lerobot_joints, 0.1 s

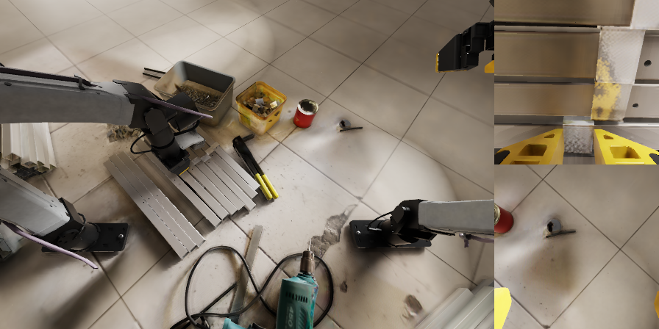R joints -13 76 99 -84 -5 -10, 267 -448 317, 49 -2 -87, -3 -100 1, 94. L joints -47 99 61 -53 1 -2, 197 189 35, -1 1 -100, -70 -71 0, 18. Camera -77 -4 552, 47 -2 -88, -1 -100 2
{"right_j1.pos": -12.8, "right_j2.pos": 75.5, "right_j3.pos": 98.7, "right_j4.pos": -84.5, "right_j5.pos": -4.6, "right_j6.pos": -10.2, "right_grip.pos": 100, "left_j1.pos": -46.8, "left_j2.pos": 99.2, "left_j3.pos": 61.1, "left_j4.pos": -53.0, "left_j5.pos": 0.6, "left_j6.pos": -2.1, "left_grip.pos": 19}

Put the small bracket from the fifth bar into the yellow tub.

{"right_j1.pos": -12.8, "right_j2.pos": 75.5, "right_j3.pos": 98.7, "right_j4.pos": -84.5, "right_j5.pos": -4.6, "right_j6.pos": -10.2, "right_grip.pos": 100, "left_j1.pos": -46.9, "left_j2.pos": 98.6, "left_j3.pos": 61.3, "left_j4.pos": -53.7, "left_j5.pos": 0.6, "left_j6.pos": -1.6, "left_grip.pos": 14}
